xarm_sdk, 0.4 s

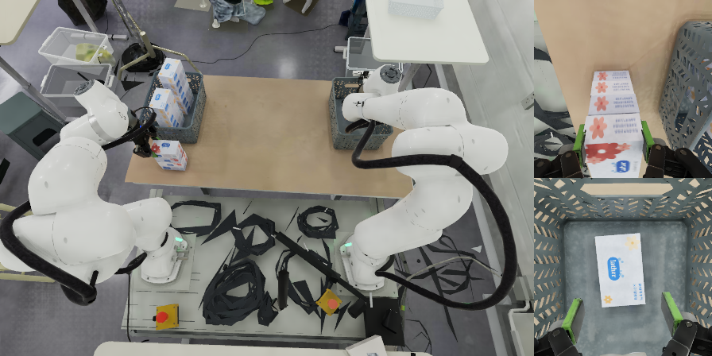R 589 -383 76, 37 3 -93, 9 -100 0, 81. L 321 426 123, -1 -26 -97, 100 -4 0, 55. Camera -221 -24 1069, 42 2 -91, 4 -100 0
right.set_servo_cartesian([589.1, -383.2, 76.0, 179.7, -21.6, 5.1])
right.set_gripper_position(845)
left.set_servo_cartesian([321.1, 425.8, 122.8, 179.9, 15.1, 87.8])
left.set_gripper_position(570)

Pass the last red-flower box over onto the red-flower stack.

right.set_servo_cartesian([590.3, -383.2, 66.4, 179.9, -21.7, 5.0])
right.set_gripper_position(850)
left.set_servo_cartesian([321.5, 424.9, 124.1, 179.7, 15.3, 87.6])
left.set_gripper_position(158)
